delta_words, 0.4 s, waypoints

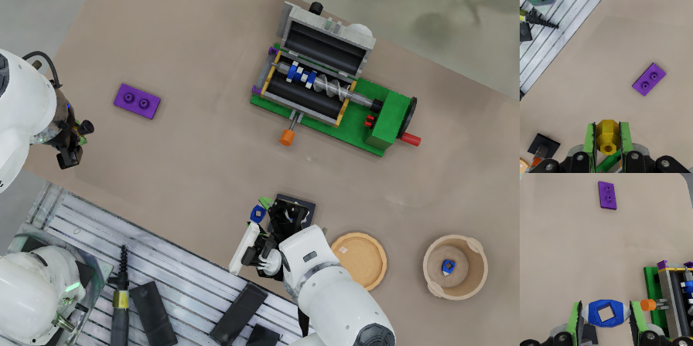R 3 1071 48, -44 71 55, 42 -38 82, 43. L -294 981 174, 0 100 0, -31 0 95, 23. Camera 1325, 0 99 11, 100 0 0

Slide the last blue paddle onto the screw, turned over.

R right 42 up 28 away 1 tipnear 11 cw 11 tipleft 15 close 40 L right 0 tipaway 0 close 23
